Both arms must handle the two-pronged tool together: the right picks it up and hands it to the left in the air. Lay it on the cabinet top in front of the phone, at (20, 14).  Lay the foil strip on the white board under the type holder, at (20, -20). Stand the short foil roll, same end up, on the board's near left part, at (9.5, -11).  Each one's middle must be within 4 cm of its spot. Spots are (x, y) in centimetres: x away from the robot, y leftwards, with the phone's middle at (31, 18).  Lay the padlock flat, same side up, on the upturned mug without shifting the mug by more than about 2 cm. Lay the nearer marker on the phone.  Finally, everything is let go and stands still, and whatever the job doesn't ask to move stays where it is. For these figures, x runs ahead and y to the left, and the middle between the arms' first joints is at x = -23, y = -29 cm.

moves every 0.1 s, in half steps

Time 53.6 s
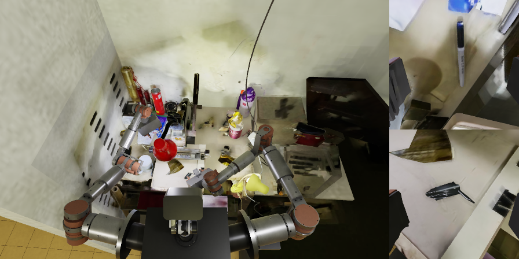C556 R490801371464573558585500552071e573739380 L428825454522598503587479545071e392771379

L549600506489486499500e492474517
L524588504492482500500e493478512
L504556501494486502500e496486507
L498522499e499494502
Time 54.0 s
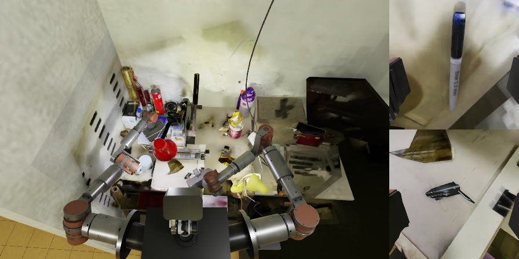C556 R490801371464573558585500552071e573739380 L433840454522598500582482554071e391767381

L498504501
hold
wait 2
L505516503e506496500
L512544505500498500500e523486502
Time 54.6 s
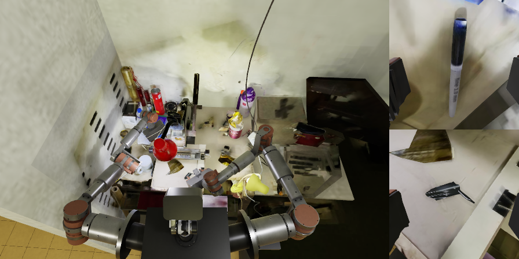C556 R490801371464573558585500552071e573739380 L433843456522598501581482555071e392766382

L511548501e525488500
L507524496e512498499
L502504499
hold
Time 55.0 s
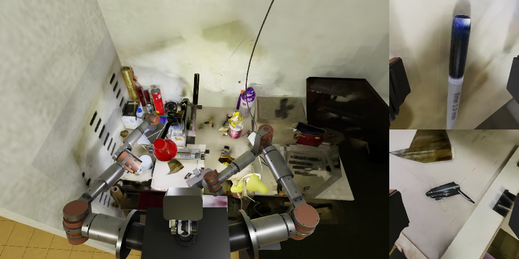C556 R490801371464573558585500552071e573739380 L434847455521598501581482556071e395763382

Le498508499
Le495510497
Le495510497
Le497510497
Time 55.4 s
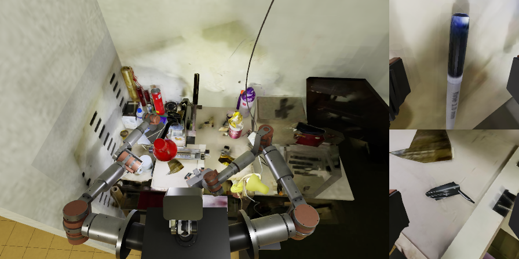C556 R490801371464573558585500552071e573739380 L434847455521598500581482555071e395763382

Le497510497
L500502500500500500495e495510497
L500504500500500500495e495510497
L499506498500498500490e495512497
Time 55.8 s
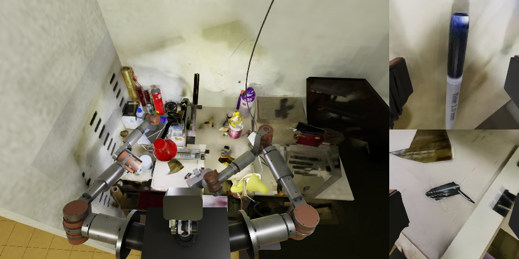C556 R490801371464573558585500552071e573739380 L435848455522598501581482555065e395763382

L500504500500498500490e495512497
L500506500500500500490
L500504500502500499490e498508499
L499506498500500500490e495510497
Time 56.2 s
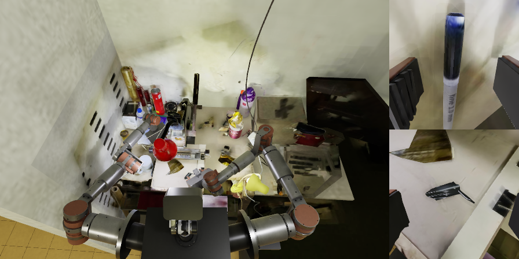C556 R490801371464573558585500552071e573739380 L435848456522598501581481556049e395764382

L499508498499500498490e500498500
L499500502500500500490
L500504500500500500490
L500502500500502500490
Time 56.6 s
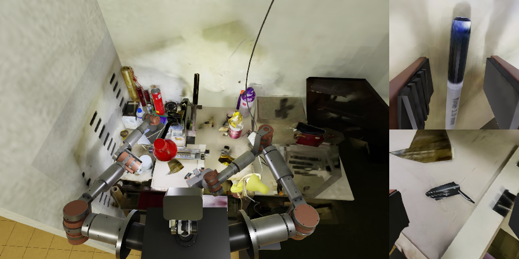C556 R490801371464573558585500552071e573739380 L434849456522598501581481556035e395764382

L499504498500500500492
L502504499
L500508500
hold
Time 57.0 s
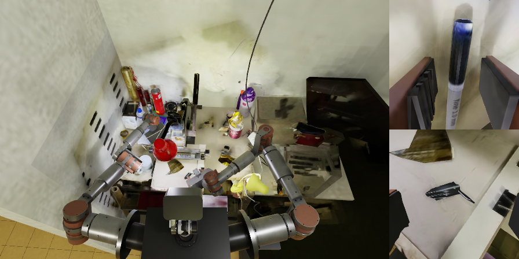C556 R490801371464573558585500552071e573739380 L434849456522598501580482556030e395763382

L500500500
hold
L499500498
L499498498
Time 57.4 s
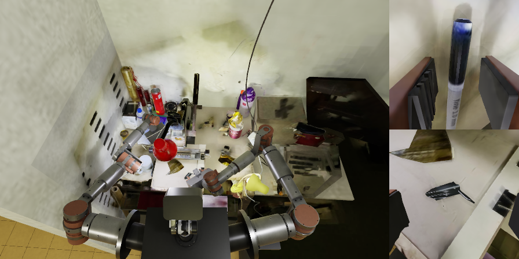C556 R490801371464573558585500552071e573739380 L434849456522598502581481556029e394765382

L498498499
hold
hold
L500498500
L500498500500498500495
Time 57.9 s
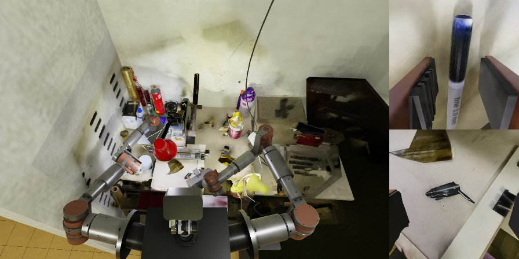C556 R490801371464573558585500552071e573739380 L434849455522598502581481556028e394765382

L500500500500498500495
L500500500500500500490
L500498500500500500490
L500500500500500500490
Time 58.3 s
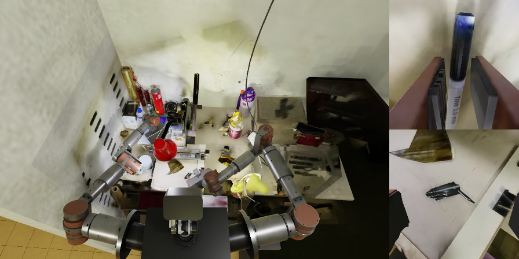C556 R490801371464573558585500552071e573739380 L434849455522598501581481556016e394766381

L500500500500500500491
L502500499500500500493
L500500500500500500495
L500500500500500500495
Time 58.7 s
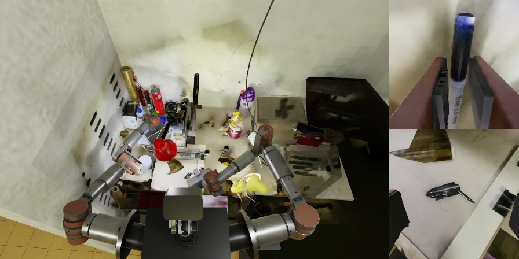C556 R490801371464573558585500552071e573739380 L434849455522598501581481556014e394766381

L498470501500500500505
L496438499
L497458503
L499490502
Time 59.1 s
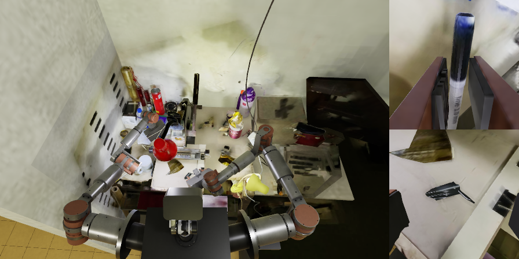C556 R490801371464573558585500552071e573739380 L434841455522598502581481556014e391767381

hold
hold
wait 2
L498500499e500498500
L491502498501506502500e498500501
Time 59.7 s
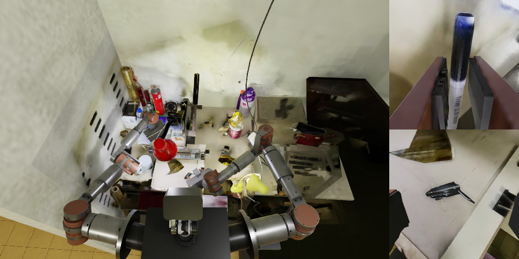C556 R490801371464573558585500552071e573739380 L434841455522598501581481555014e391767381

L484502496501514502500e498500501
L475500492501522504500e496504499
L469500492501526504500e491508498
L462500489501530504500e489510497
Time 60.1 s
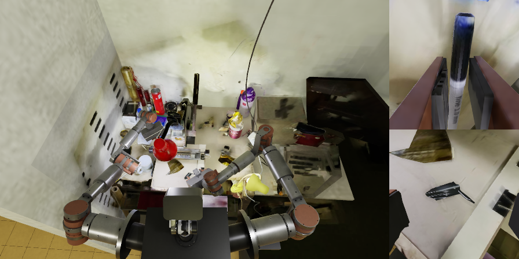C556 R490801371464573558585500552071e573739380 L428841453519598498590483540014e390768381

L455498487501534504500e486512495
L451498486501538504500e486514495
L446498485499540504500e486514495
L442500482499540504500e486514493
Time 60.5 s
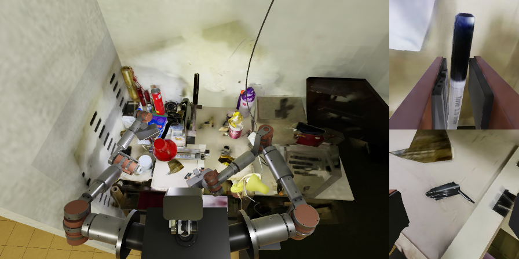C556 R490801371464573558585500552071e573739380 L417841450514599493598486511014e387771380

L439498481499540504500e483520492
L439498479499542502500e483518492
L439496479497542503500e483516492
L438496477496538501500e484514494
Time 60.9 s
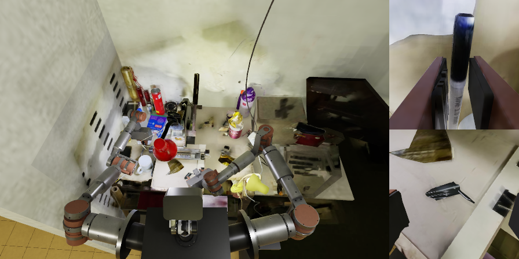C556 R490801371464573558585500552071e573739380 L404840445509599487597488479014e384774379

L442494476496536501500e483516492
L444496476496534501500e485516491
L448496477496532499500e488512493
L453496479496528499500e488510495
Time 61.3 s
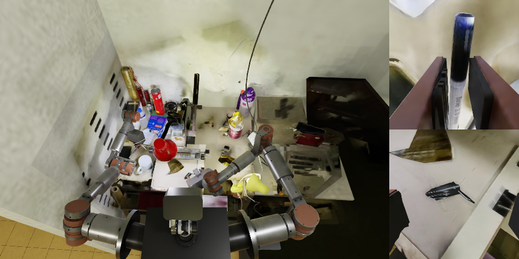C556 R490801371464573558585500552071e573739380 L392839440505598482588487455014e381777377

L460496482496522499500e491506496
L469496483496518499500e493506496
L478496487498514499500e493504498
L486498493498506499500e496502499
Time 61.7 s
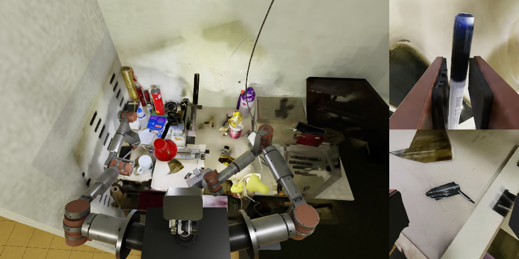C556 R490801371464573558585500552071e573739380 L386838437504598479582485445014e379778376

L493500498e498500501
hold
hold
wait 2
L487506497502512499500e483514492
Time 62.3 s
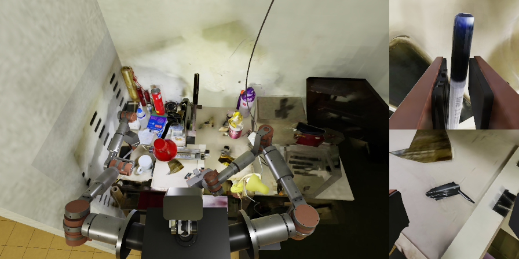C556 R490801371464573558585500552071e573739380 L385838437504598479581485443014e378779376

L463518485506536498500e446536477
L448530466506554498500e418550464
L459530463502546499500e431540467
L480516480500520500500e469518485
